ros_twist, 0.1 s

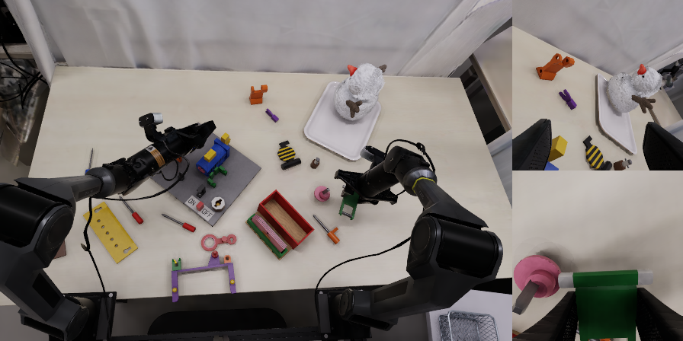R 283 -352 79, 3 10 -99, -39 -91 -10, 39. L 417 53 177, 70 -68 -21, -34 -58 74, 64. Camera -3 0 859, 41 -11 -91, -2 -99 11

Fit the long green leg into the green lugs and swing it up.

right_twist: {linear: {x: 0.029, y: 0.111, z: 0.031}, angular: {x: 0.35, y: -0.01, z: -0.34}}
right_gripper: {position: 0.000}
left_twist: {linear: {x: -0.016, y: -0.056, z: 0.128}, angular: {x: 0.01, y: -0.40, z: 0.30}}
left_gripper: {position: 0.053}
